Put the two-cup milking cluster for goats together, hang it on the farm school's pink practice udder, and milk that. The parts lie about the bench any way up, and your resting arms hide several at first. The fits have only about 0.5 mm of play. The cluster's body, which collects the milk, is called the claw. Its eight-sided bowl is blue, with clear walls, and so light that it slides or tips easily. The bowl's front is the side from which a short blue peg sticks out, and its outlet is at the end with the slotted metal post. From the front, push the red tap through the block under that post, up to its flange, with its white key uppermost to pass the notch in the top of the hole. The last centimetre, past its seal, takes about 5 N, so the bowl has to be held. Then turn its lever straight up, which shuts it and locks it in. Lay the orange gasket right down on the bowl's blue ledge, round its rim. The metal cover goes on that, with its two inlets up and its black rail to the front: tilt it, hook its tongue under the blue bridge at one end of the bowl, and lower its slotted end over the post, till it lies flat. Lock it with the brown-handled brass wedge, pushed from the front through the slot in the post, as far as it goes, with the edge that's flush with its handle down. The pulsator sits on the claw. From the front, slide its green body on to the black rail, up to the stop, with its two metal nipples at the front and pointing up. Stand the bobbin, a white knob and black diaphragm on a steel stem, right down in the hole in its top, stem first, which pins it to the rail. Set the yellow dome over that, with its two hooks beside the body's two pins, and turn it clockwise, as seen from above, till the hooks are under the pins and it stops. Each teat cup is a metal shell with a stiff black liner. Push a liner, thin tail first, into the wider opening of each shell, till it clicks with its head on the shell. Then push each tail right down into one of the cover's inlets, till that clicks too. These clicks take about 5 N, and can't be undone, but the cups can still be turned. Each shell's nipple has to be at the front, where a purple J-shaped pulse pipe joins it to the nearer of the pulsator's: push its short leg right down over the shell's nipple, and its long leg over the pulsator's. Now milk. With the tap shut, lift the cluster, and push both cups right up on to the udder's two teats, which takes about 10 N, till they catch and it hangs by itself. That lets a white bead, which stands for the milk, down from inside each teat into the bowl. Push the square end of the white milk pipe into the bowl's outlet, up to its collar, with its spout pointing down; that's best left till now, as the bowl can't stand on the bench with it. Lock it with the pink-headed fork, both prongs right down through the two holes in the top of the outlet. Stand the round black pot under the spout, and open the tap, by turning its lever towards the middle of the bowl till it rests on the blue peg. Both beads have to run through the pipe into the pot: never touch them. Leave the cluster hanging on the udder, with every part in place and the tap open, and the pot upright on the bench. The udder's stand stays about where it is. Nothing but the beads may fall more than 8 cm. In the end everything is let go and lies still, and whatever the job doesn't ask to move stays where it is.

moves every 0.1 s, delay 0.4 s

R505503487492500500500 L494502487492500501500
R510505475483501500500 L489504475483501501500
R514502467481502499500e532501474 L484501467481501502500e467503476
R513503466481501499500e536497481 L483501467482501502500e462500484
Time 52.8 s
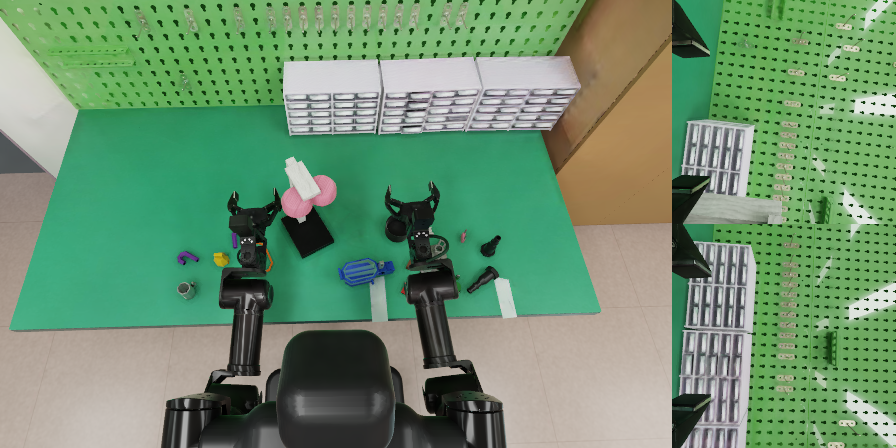C563 R551741412491486599600496509107e565751270 L443744408497488599599487502107e442755266

R512503467481500497500 L485501467482502503500
R513502468481501499500 L485501468481501503500
R514501468482501500500 L483499469482500503500e480495506
R514500469482501499500e511494509 L483497470483500502500e482494514
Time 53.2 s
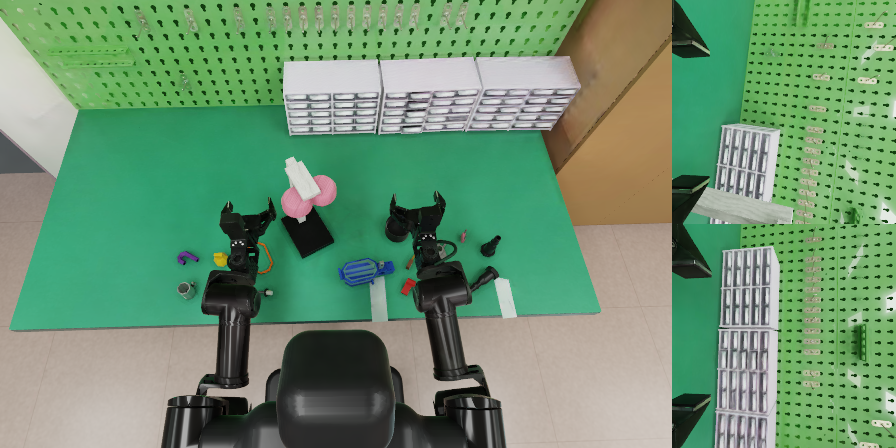C563 R554744403493510599600498507107e571752264 L439747399498512599599488503107e436756260

R514498471482501499500e508493517 L481497471482501503500
R515496472482501499500 L482497472482501502500
R515496472483502499500 L483495473483500501500
R511496474483502500500 L484495473483499501500
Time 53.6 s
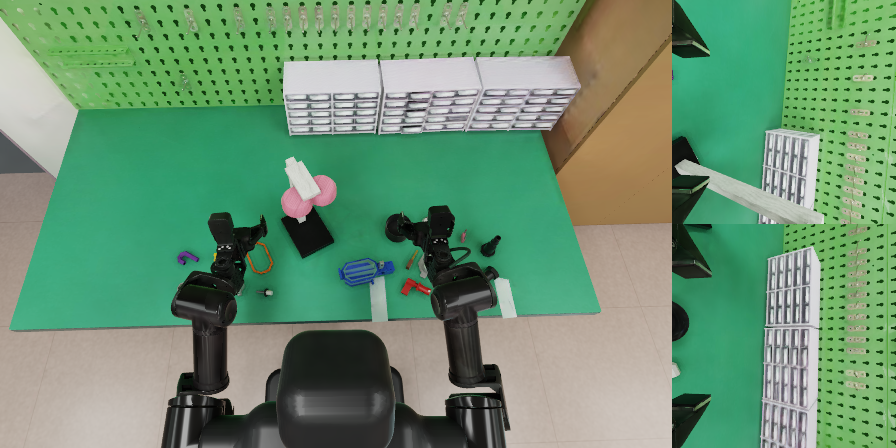C563 R559749389493540592600499507107e577751263 L435750385500540592600491504107e428754260

R518501470480502499500e550469519 L475503465477499503500e429469514
R524503463475502499500e561461514 L471503456473500503500e412456506
R526503459473502499500e570453508 L467503452470500503500e400442499
R529503459473503498500e572447502 L464506451469499503500e401434494
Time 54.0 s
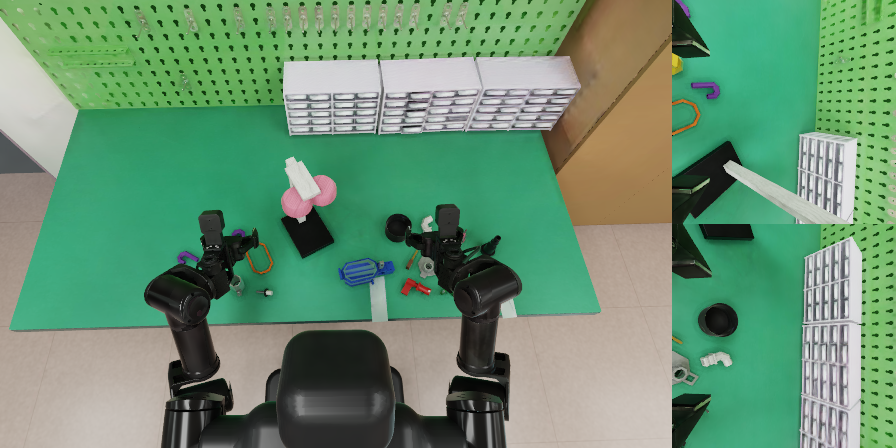C563 R563750377495561579600500507107e579747270 L432750374501560580600494503107e424751268

R532505461474503497500e566447499 L464509454470498504500e415434493
R529505473482503496500e548457496 L470509468479498505500e442448494
R522503486490503496500 L480506483489499505500
R509502489493501498500 L494503488492500502500
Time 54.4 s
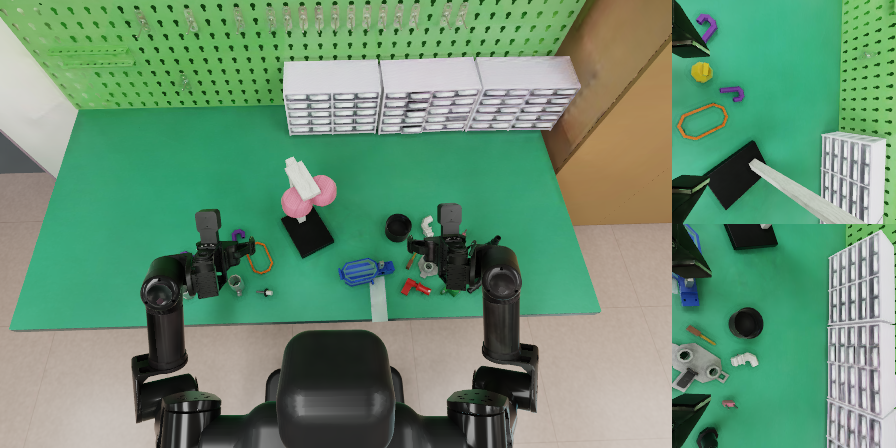C563 R563751369494575566600502507107e593739274 L430750366503573569600494501107e406742269

R506502491494500499500e519476498 L494502491493500502500e482474499
R505500493495500499500e520473498 L495501493495500501500e481472498
R508499493496500498500 L493500493496500502500
R505499493496500499500 L496501493496501501500
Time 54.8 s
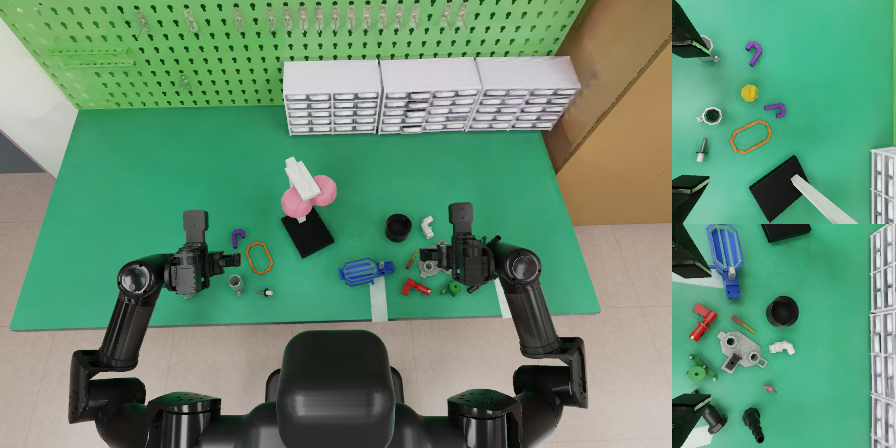C563 R571752359497588548600501504107e609725274 L422752354500588548600498503107e385725267

R504500493495501499500e512480500 L496501494496500500500e489479499
R505500495496501499500e513476500 L496500494496500501500e487475499
R506498498 L495499496
R503498500
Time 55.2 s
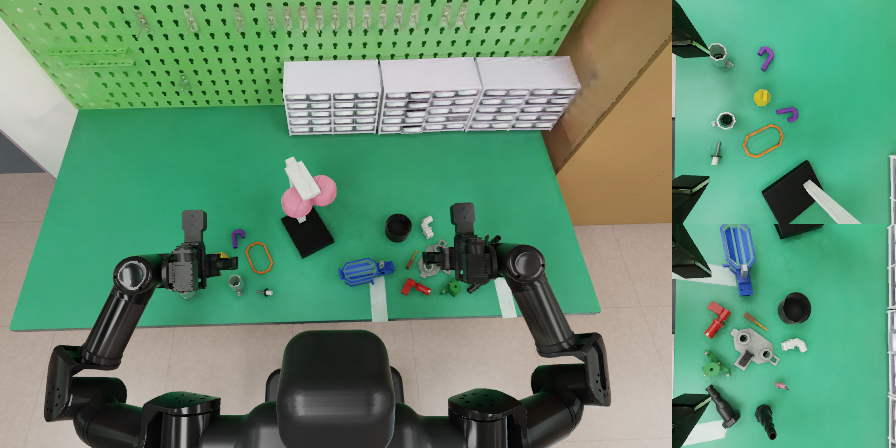C563 R573753356498591541600501504107e615717273 L420753351499591541600499503107e379717266

hold
hold
L514507502502506498500
L527514503504511496500
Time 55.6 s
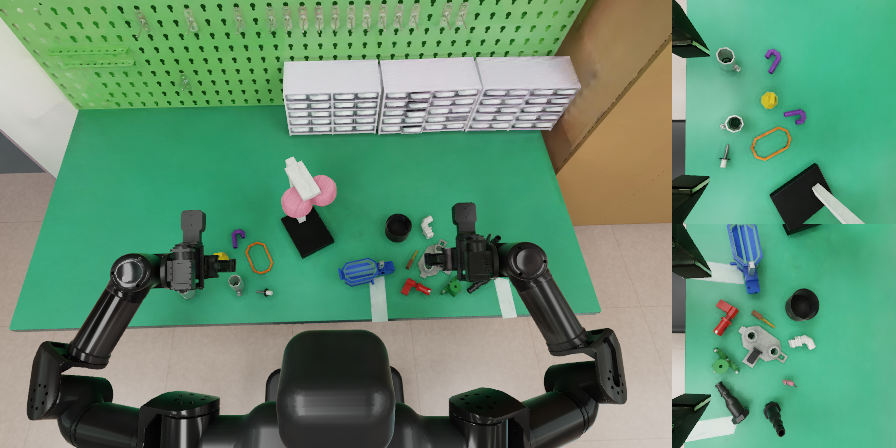C563 R574753354499593537600500503107e618712273 L419753349498593537600500503107e377711266

L529515502504511496500e504508502
L528515502504512496500e504508502
L529516502505513497500
L529514501504512496500
L530515500503512496490
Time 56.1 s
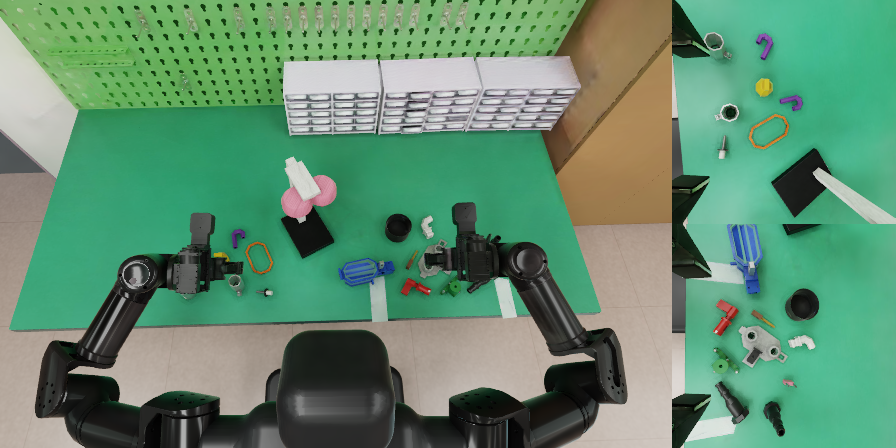C563 R574753354499593537600500503107e618712273 L425756350505591541600497493107e378714267

L531516503505513496490
L530515501504511496492
L529515500503511496500e505507501
L531516502504513496500e503503502
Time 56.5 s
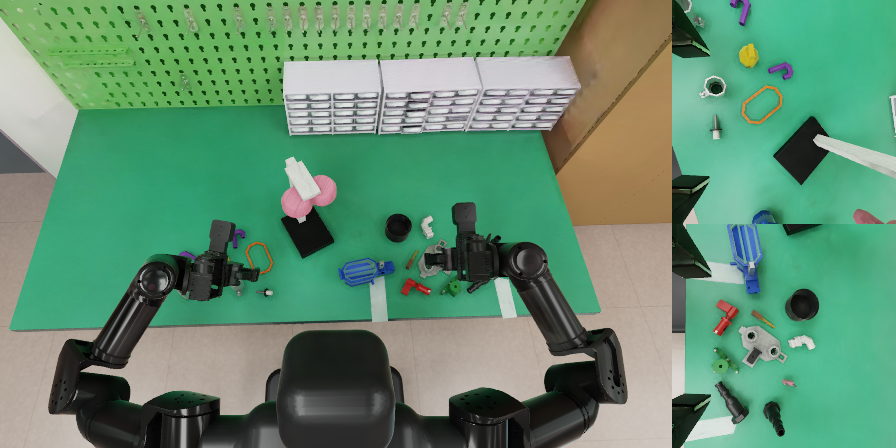C563 R574753354499593537600500503107e618712273 L437762352517588545597494476106e382720268

L527514501504512497500
L529514501504512496491
L532516501505513496491
L530516499504512497493
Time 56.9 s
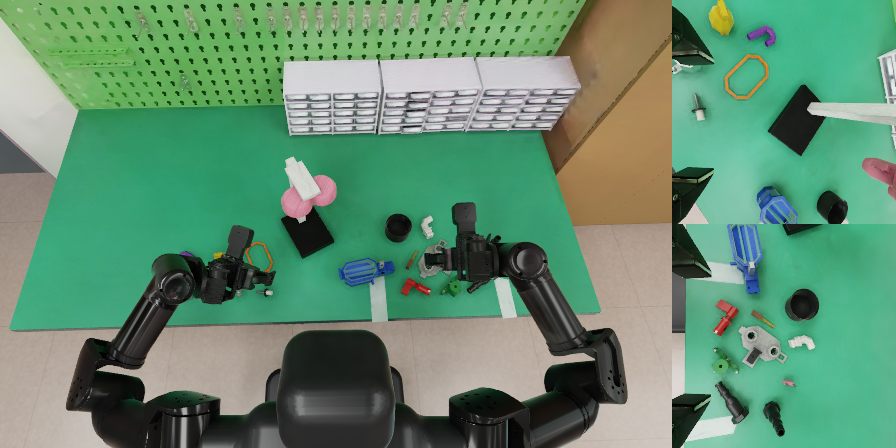C563 R574753354499593537600500503107e618712273 L448769353530584546591491459098e386725269

L530515499503512497489
L532516502504513496491
L528515501504512496493
L528517500504512497500
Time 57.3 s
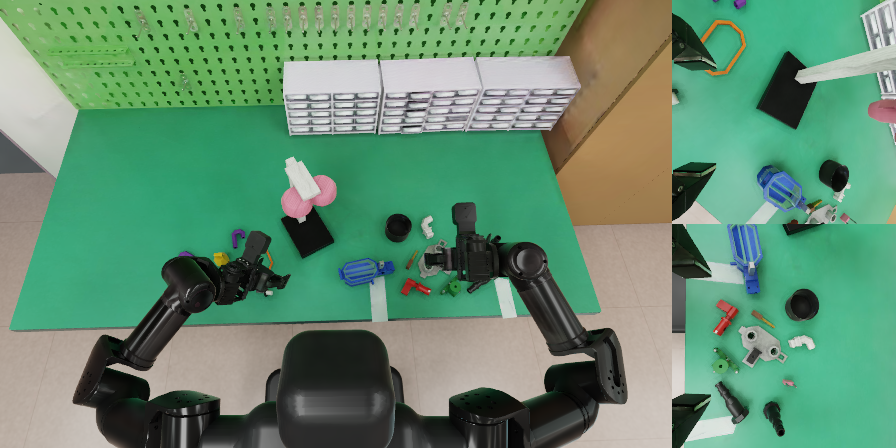C563 R574753354499593537600500503107e618712273 L460775355542579546581490443090e388727270

L531518502504513497500
L529516500503512496500
L528515501504511496500
L529517502505512497500
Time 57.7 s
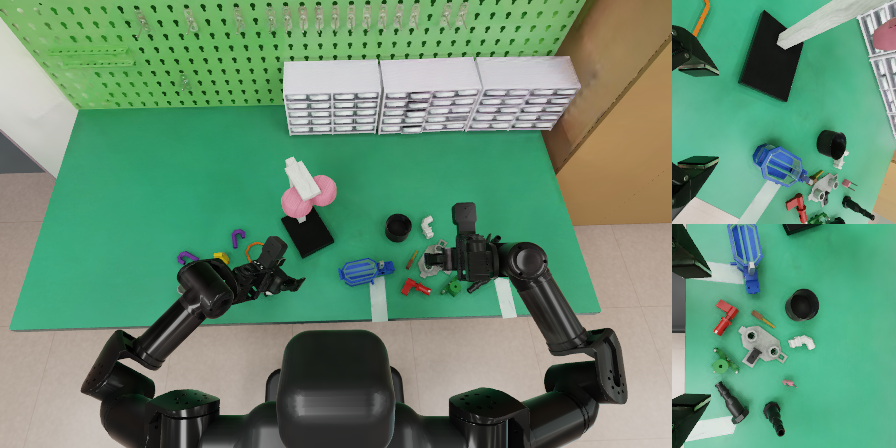C563 R574753354499593537600500503107e618712273 L472780356553573542569491429081e390729272

L529517501503512497500
L528516502503512497500
L528516503504512497500
L526515502504510497500
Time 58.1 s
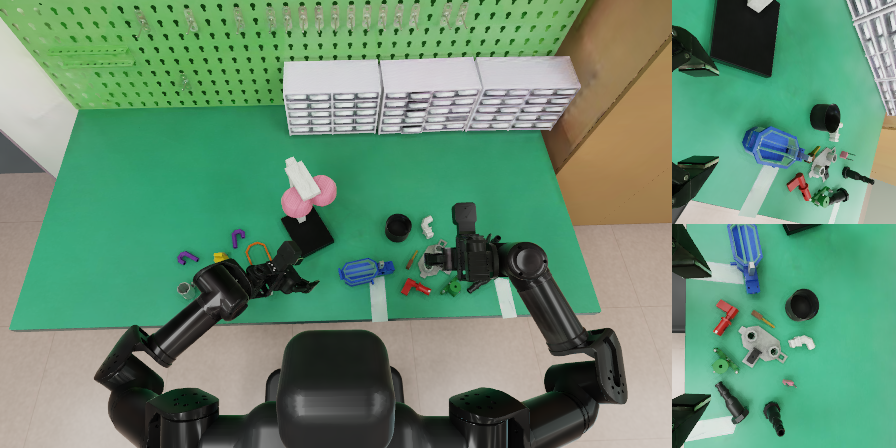C563 R574753354499593537600500503107e618712273 L483786357564567537555493417080e394731275

L515510501502506498500
L512508501502505498500
L513507502502505499500
L514508501501505499500
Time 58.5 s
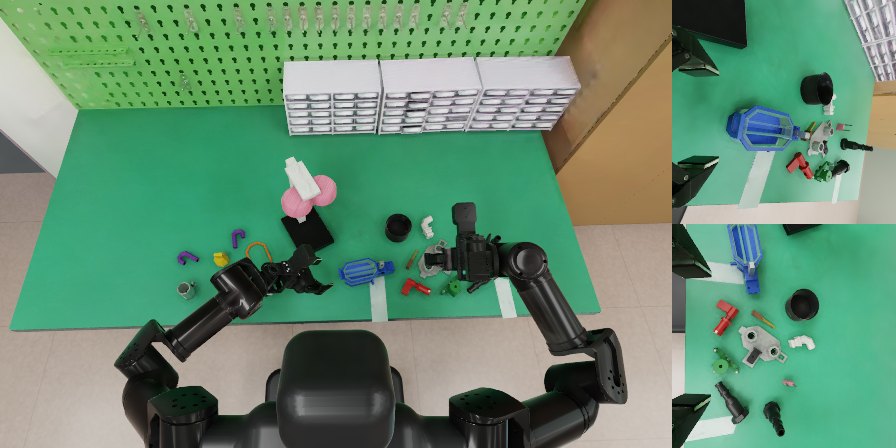C563 R574753354499593537600500503107e618712273 L495793358573562528539496408080e401734280

L512505502502505499500
L508505502502504499500
L507504501501503499500
L507505501501502499500
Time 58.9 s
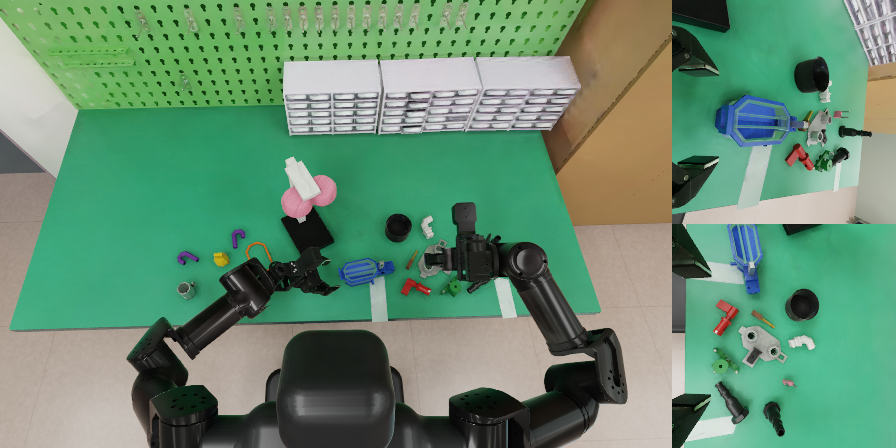C563 R574753354499593537600500503107e618712273 L500796358576560524532497405080e405736282

L508504501501503499500
L507504500501503499500
L505502501
L502502500
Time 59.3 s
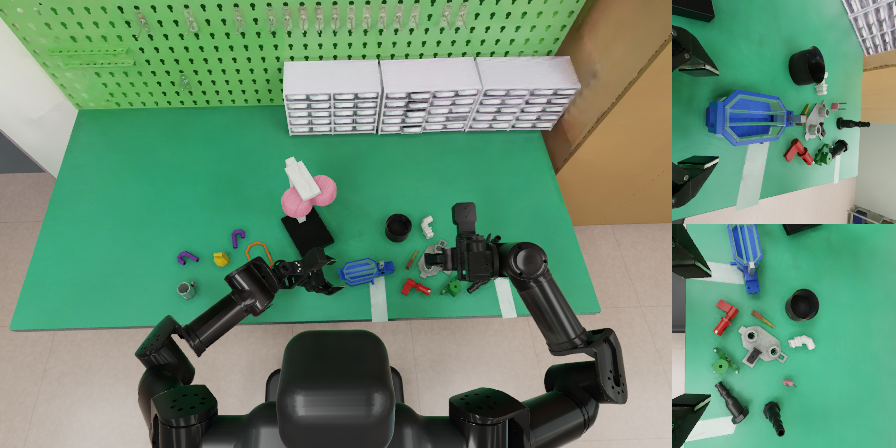C563 R574753354499593537600500503107e618712273 L504798359579558521527499404080e408737284

hold
hold
hold
hold
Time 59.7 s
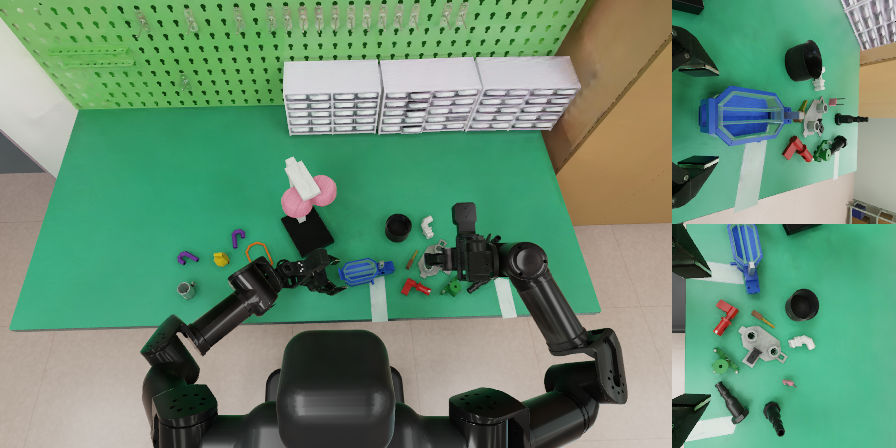C563 R574753354499593537600500503107e618712273 L506799359580557520524500403080e411738285

L506505501
L510510502
L511510502499500501500
L508508502
L507505503
L506505502
L506504502
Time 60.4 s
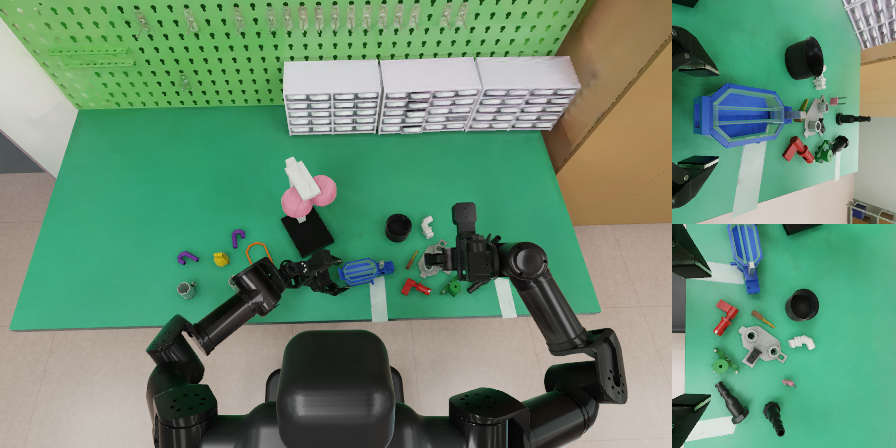C563 R574753354499593537600500503107e618712273 L508801359580557519524500403080e413738286

L506504502
L506504502
L504503501
L502502501500500500463
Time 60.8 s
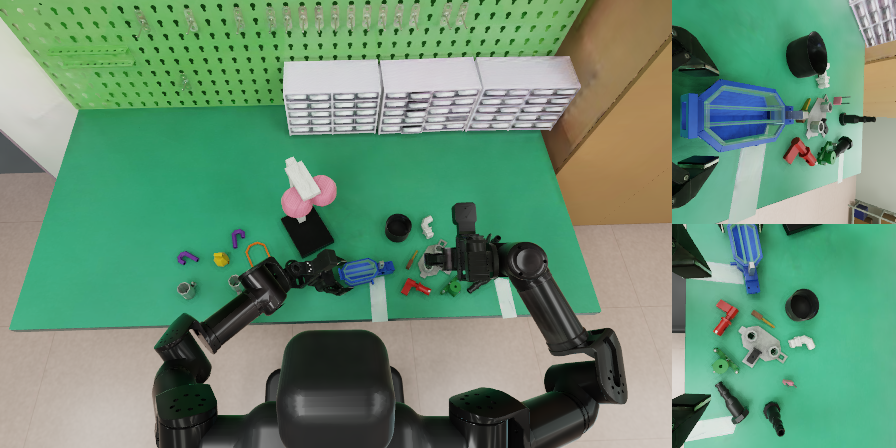C563 R574753354499593537600500503107e618712273 L511804360579558519524499403080e417739287

L500501501500500500463
L500500500500500500473
L500499500500500500488
L500500500500500500488
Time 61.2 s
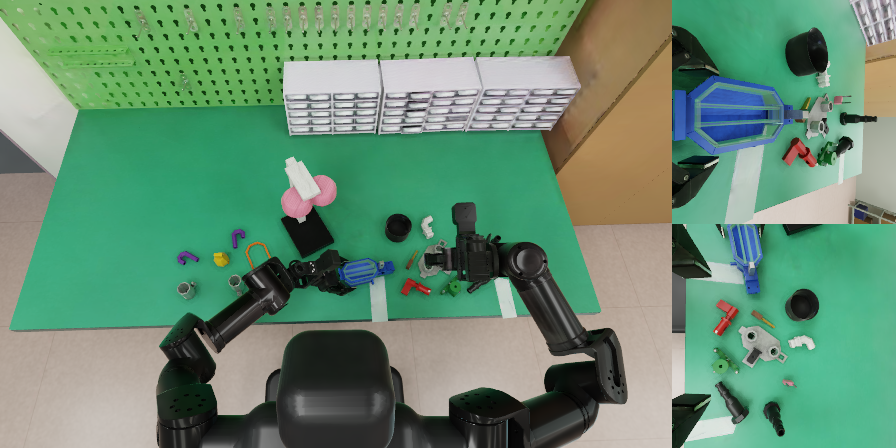C563 R574753354499593537600500503107e618712273 L513805360579558519524499403075e419740287

L500500500501500500488
hold
hold
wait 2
R493513497506504498500
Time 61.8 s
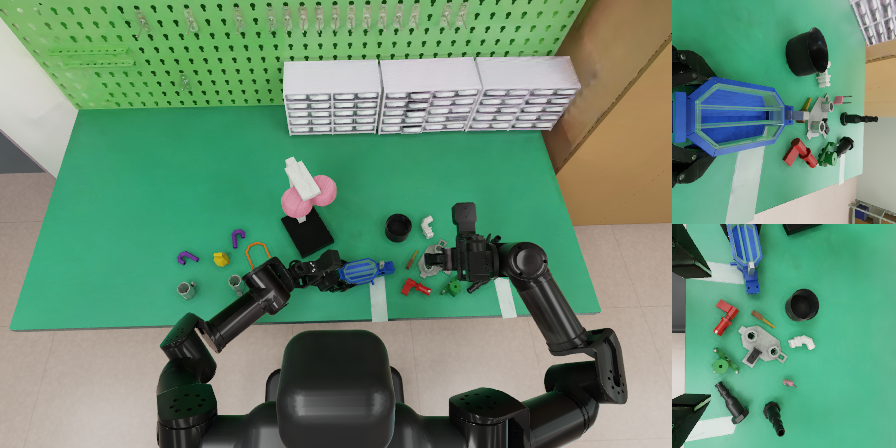C563 R574753354499593537600500503107e618712273 L513805361579558519524500403056e419740288

R487526495512508495500
R485526489507504497500e502510480
R485527488505503499477e502505484 L498485500
R493524494509507495477 L497470499500501500490
R487528489507506496482 L498464501
R484528488506505498473 L488469498501505502490
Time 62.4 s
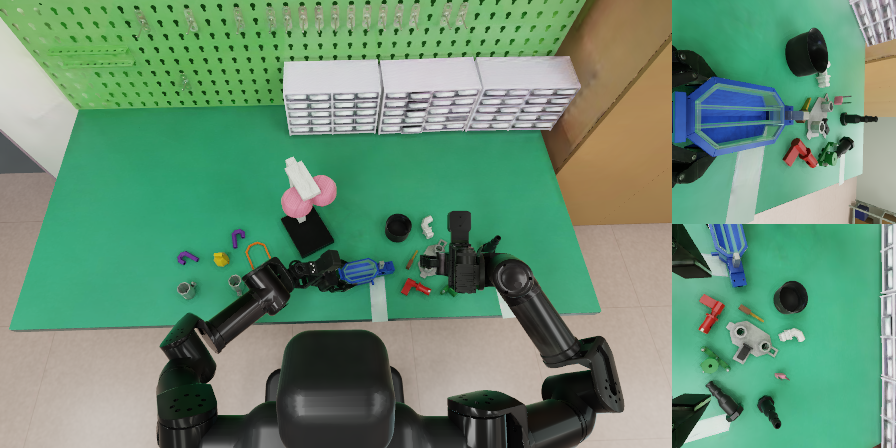C563 R571757355505588547600496496107e618716268 L513805361579558519524500403056e418740287

R485526490507505498478e490519486 L477475491501509504490
R485527490507505497484e488520486 L471477491502510505490
R488519491504503498500 L482484494502506503490
R487522491506505498500 L482486492501508505490
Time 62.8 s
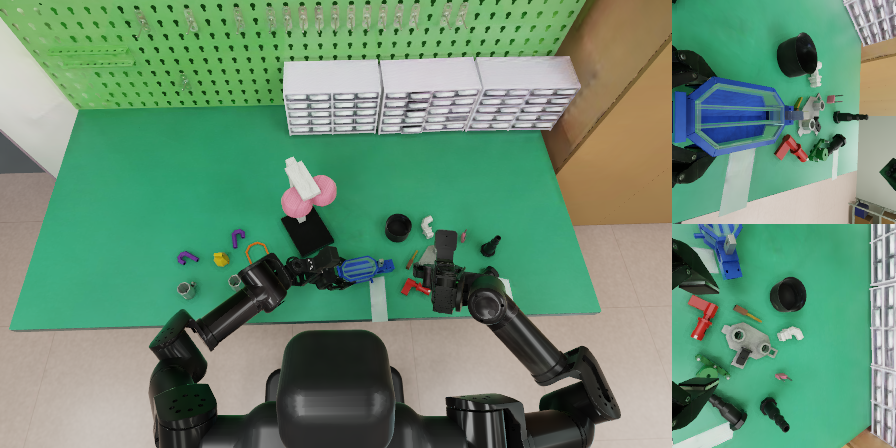C563 R568766353515580558599491487082e617721262 L511797359579559517522500402056e413737288

R487525494510507496500 L477485485501512507490
R483529488506505498500 L477485490502511507490
R484531489507507498480 L481488489501511508490
R485533491511509496480 L482490484501513511490
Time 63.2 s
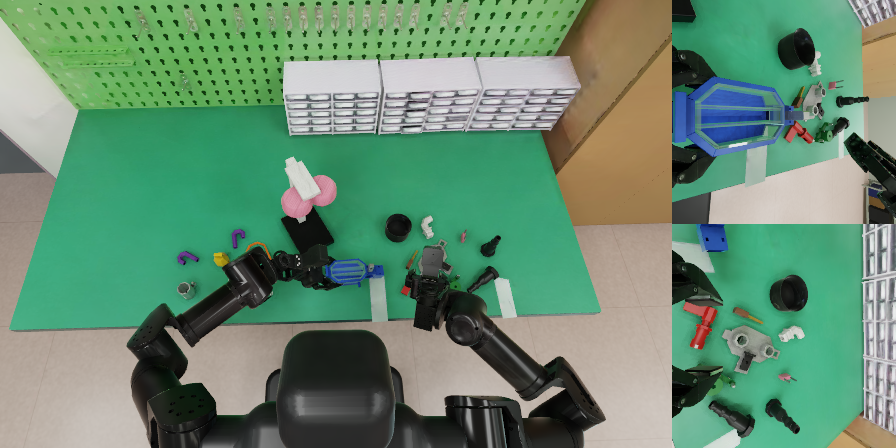C563 R565773351523573565597489479063e612729257 L502790355577564509510501401056e404731288

R484530488506506498486 L488491490501509508490
R485528489505505498500e468523480 L497495492501508507490
R489523494509506497500e463523480 L501500490500509509490
R485529489506507498500 L505500489500509509490
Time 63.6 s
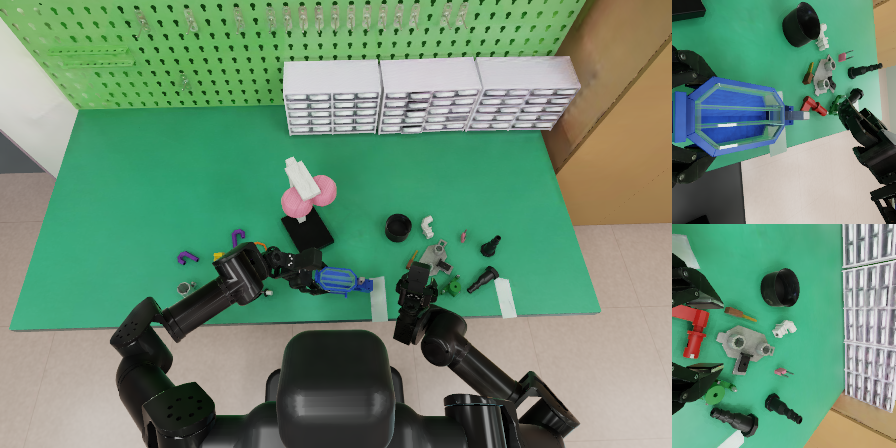C563 R560782350534559573593488467052e604738251 L493786348569572496493502400056e399725289

R490519491503504499500 L505498495500505504490
R492514495503503499500 L503497499
R495513496504503498500 L501498501
R492515495503503499500e475510488 L501498501
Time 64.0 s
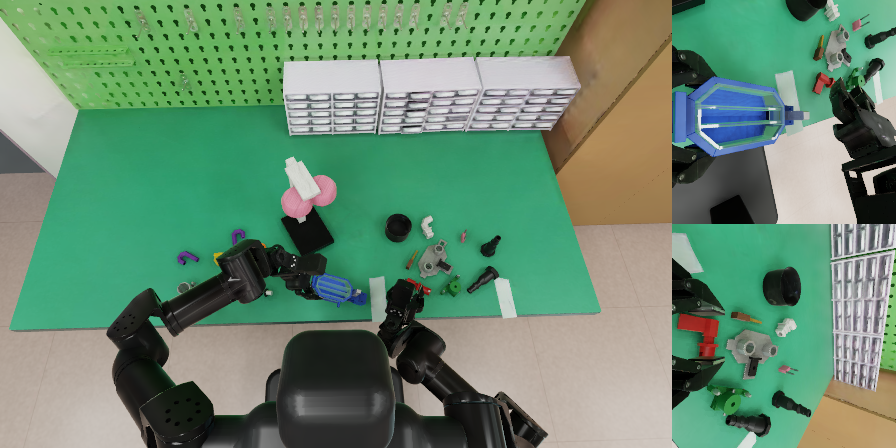C563 R556791348542548577590488458044e592747245 L491786344558581489481500402056e398721292

R494512496503503499500e476509487 L501498500
R496512494502503500500 L501498500
R496511495501502499500
R496509497502502499500
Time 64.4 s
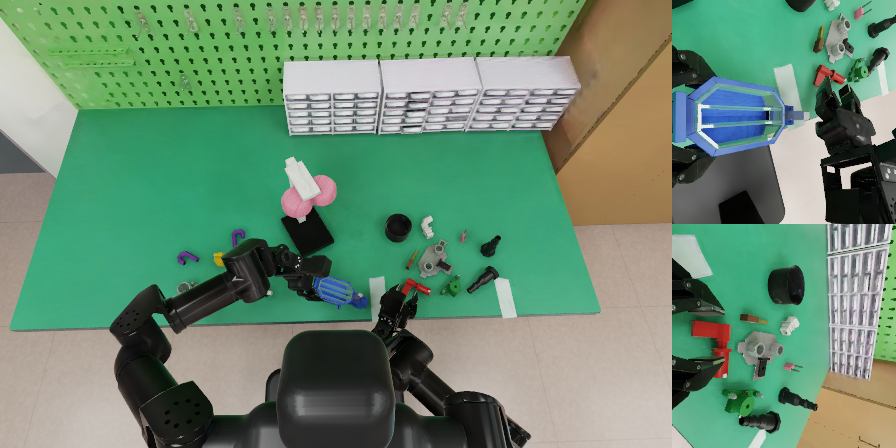C563 R553796346547542578588489453044e585750243 L491785343556582487478500402056e399720294

R495508497502502499500
R497506498501502499500e486503496
R498503499e490502496
R499503498
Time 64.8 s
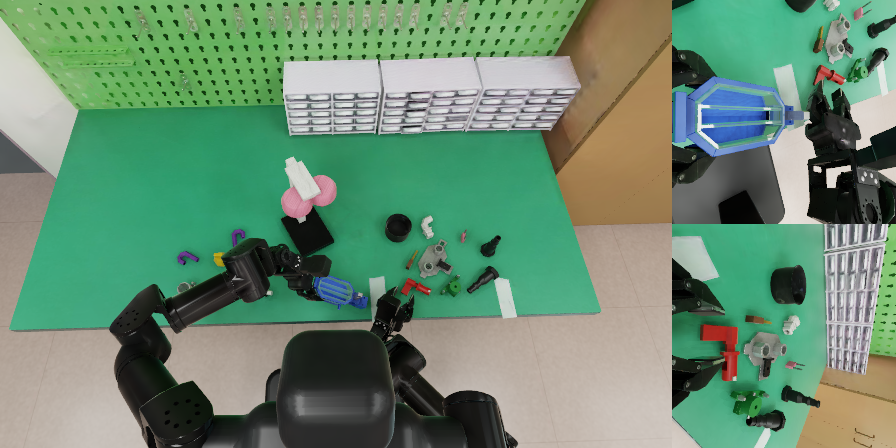C563 R552799345550538578586490450044e578752240 L491785343556582487478500402056e399720294

R500503498
R500502498
R500501499
R500501499
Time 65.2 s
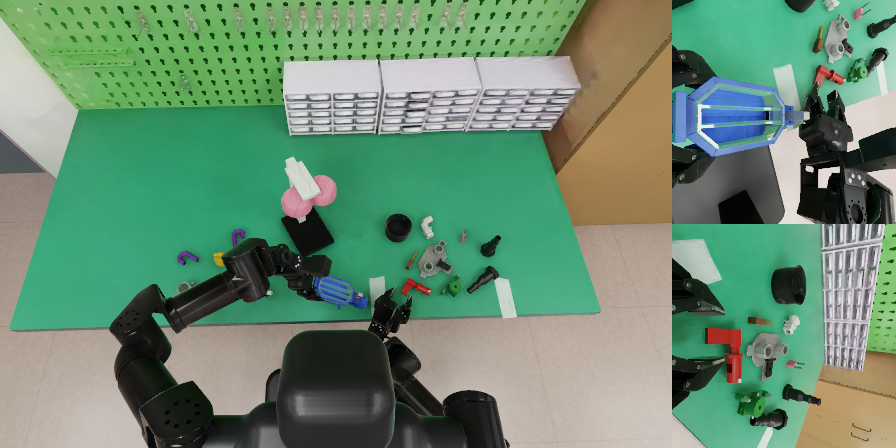C563 R551801345552537578585490448044e575753239 L492785343556582487478500402056e399720294

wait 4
R505503506
R508506511
R508505513
R506503511501499501500
R505502509
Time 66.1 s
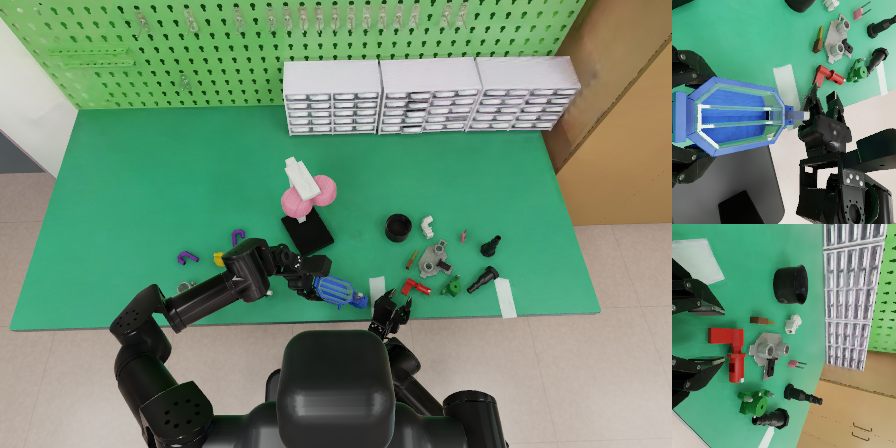C563 R551802345552537577585489448044e574753239 L492785343556582487478500402056e399720294

R505502507
R505502508
R505502508
R505501508
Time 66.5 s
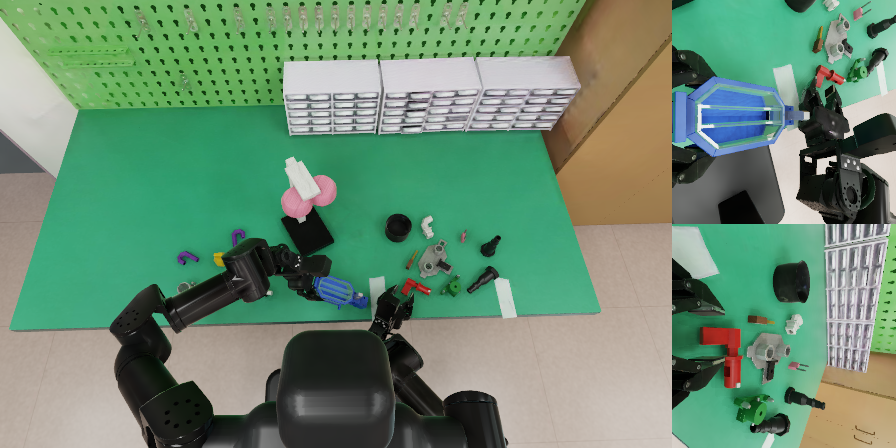C563 R553804348551537578585490449044e574754241 L492785343556582487478500402056e399720294

R503500506
R501500504500500500464
R500499502500500500464e503499506
R500499502500500500475e503499505
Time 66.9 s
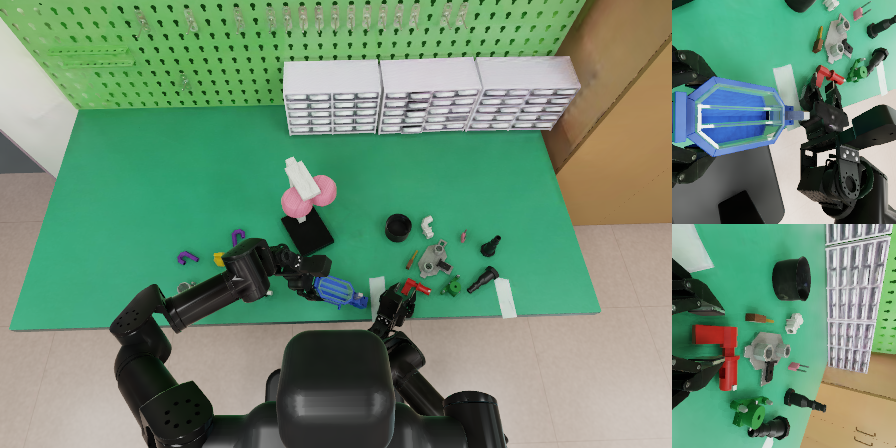C563 R555805351551537578585490449044e574754243 L492785343556582487478500402056e399720294

R500499502501500500488
R500499502501500500488
R500499501500500500488
hold
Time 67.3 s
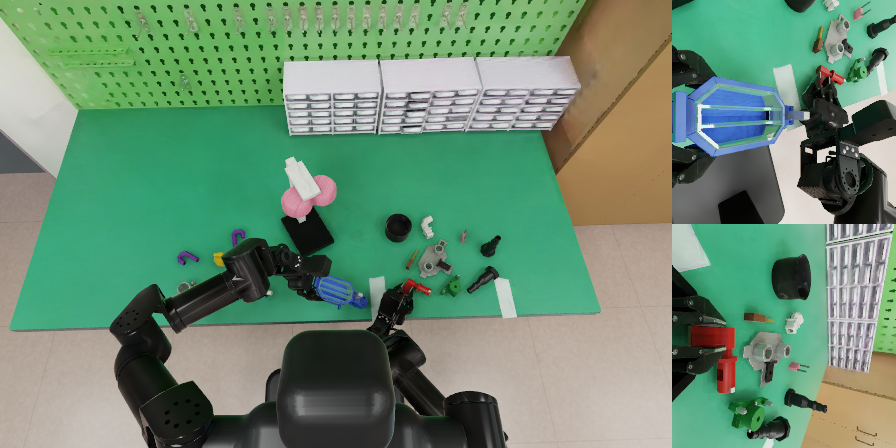C563 R555805351551537577585490449020e574754244 L492785343556582487478500402056e399720294

hold
hold
hold
hold
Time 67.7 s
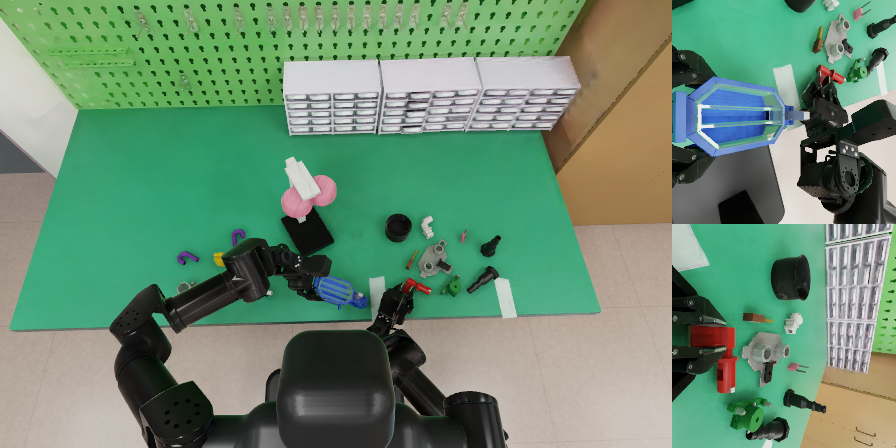C563 R555805352551537578585490449020e575753244 L492785343556582487478500402056e399720294

R499481499
R498462497501498500490
R491467486505491501490
R487483473507486500490
R489499475503489499490
R488500475503489500490e514491478
R484495473506485500490e517488476
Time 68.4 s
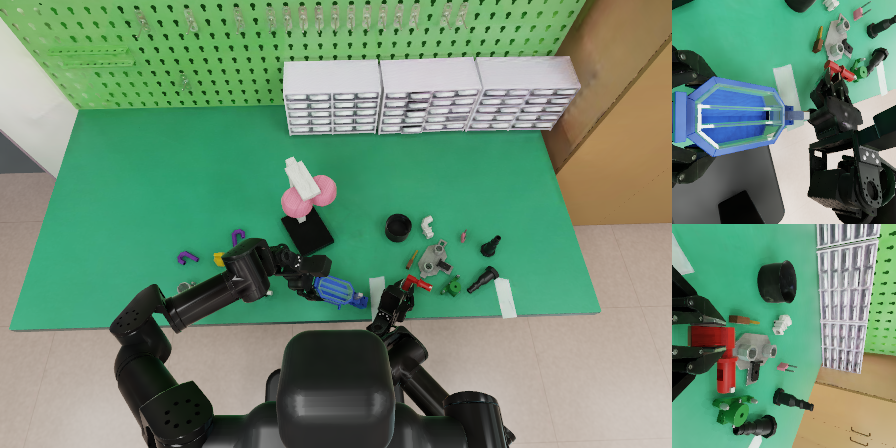C563 R554795352549535580587492451020e579752243 L492785343556582487478500402056e399720294

R482499467506482499490
R483500468505482499490
R483500471505482498490
R483500474505482498490
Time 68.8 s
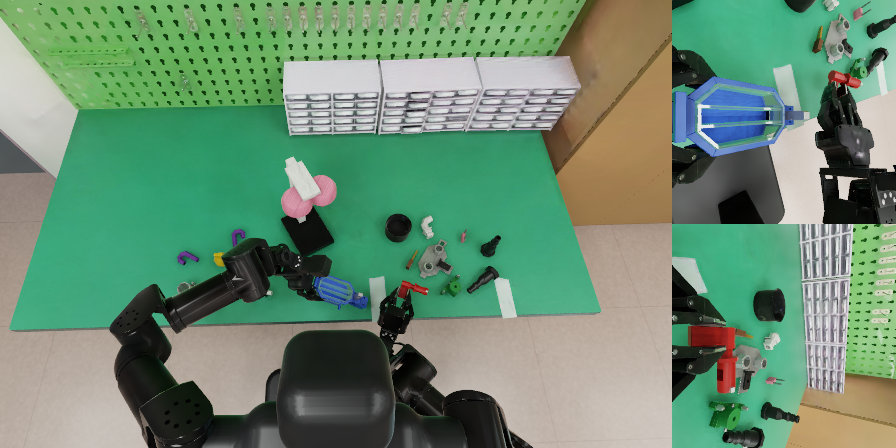C563 R549791343533528590594496467020e587748235 L492785343556582487478500402056e399720294

R484502476504481497490
R484503478504481497490
R485503480504482497490
R484503481504482497490
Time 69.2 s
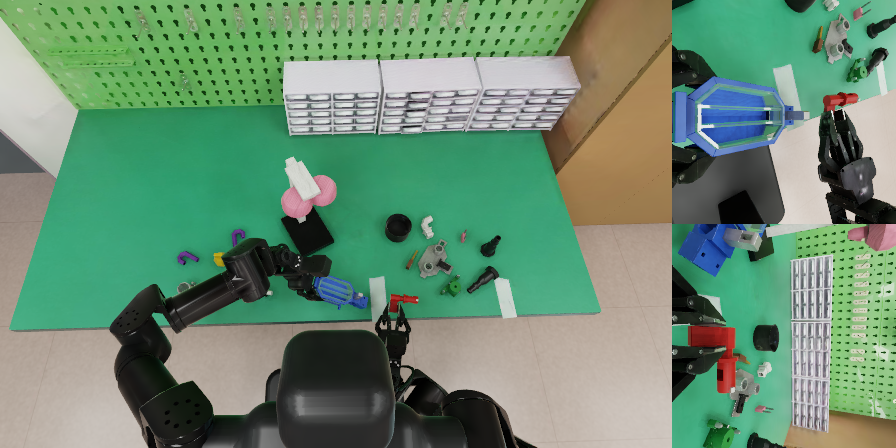C563 R541789332509518598600498492020e595743229 L492785343556582487478500402056e399720294

R484503482504481496490
R485502484503481496490
R486502487503482496490
R486502488504482496490
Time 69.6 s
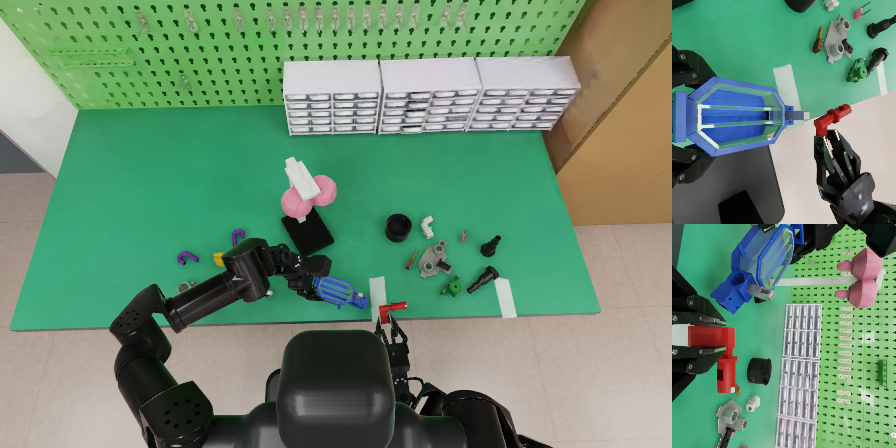C563 R534789324482511598598495518020e601738229 L492785343556582487478500402056e399720294

R486503489503481496490
R486503490503481495490
R486503492503482495490
R486504493502482495490
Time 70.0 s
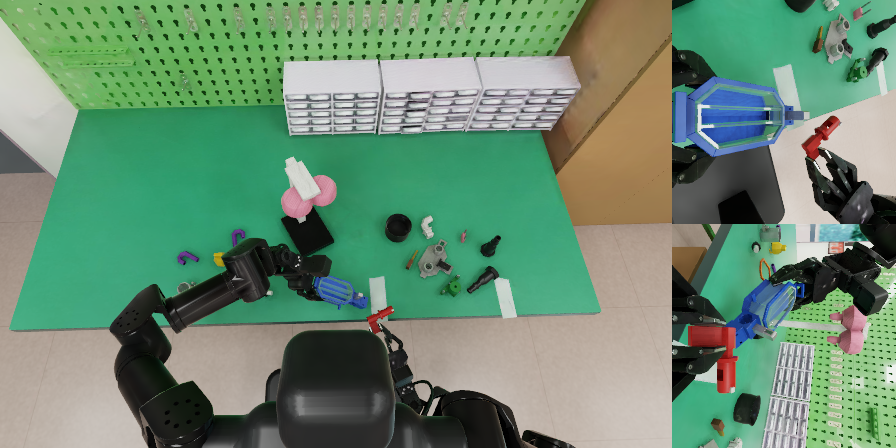C563 R526789317457508590589489543020e606735232 L492785343556582487478500402056e399720294

R486504495502481495490
R487504496502482495490
R487505498502482495490
R487505499502482495490
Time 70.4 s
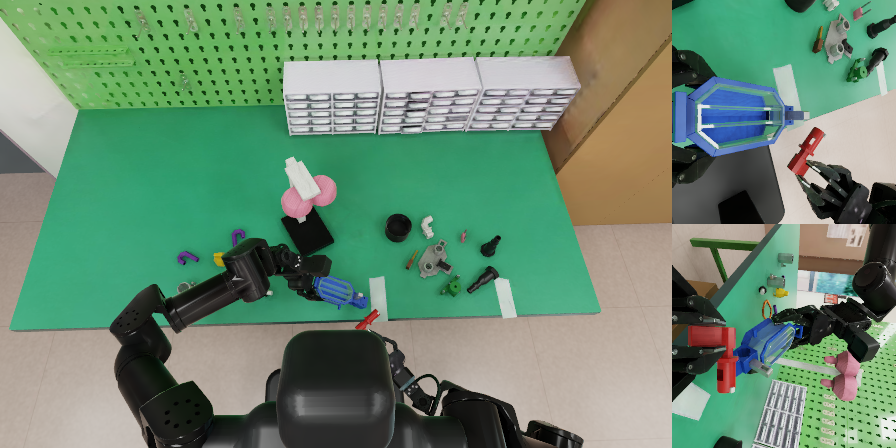C563 R520790312435508575573483566020e609734237 L492785343556582487478500402056e399720294

R488505502502482495490
R488505503501483495490
R492502505501490497490
R497500509501496499490
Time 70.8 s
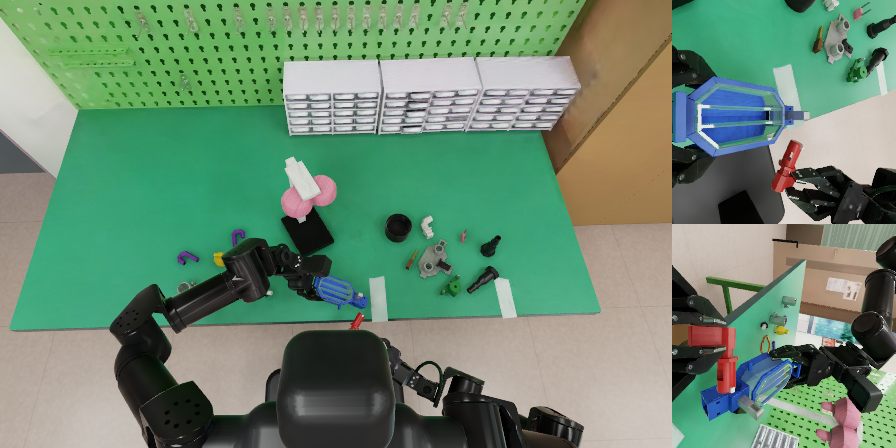C563 R513792309417511555551477583020e610733243 L492785343556582487478500402056e399720294

R500501509
R500501509
R500500508500499500490
R500500508
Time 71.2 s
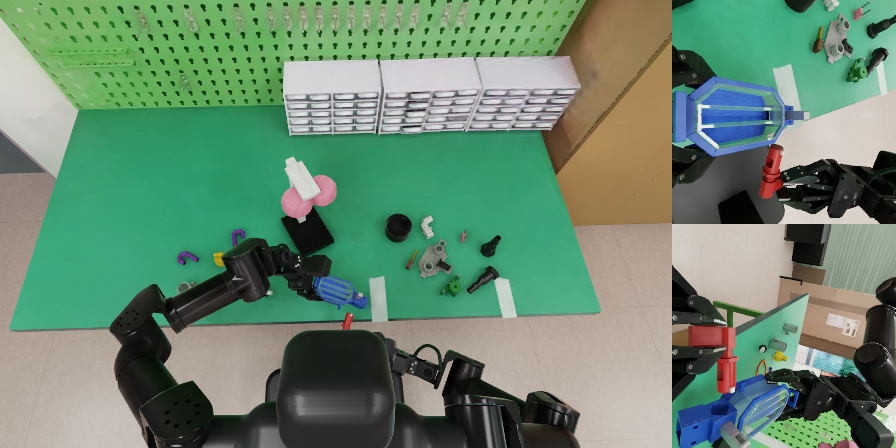C563 R510793310409516538533473590020e609733249 L492785343556582487478500402056e399720294

R500500509
R500500507501499500490
R500500505
R500500503
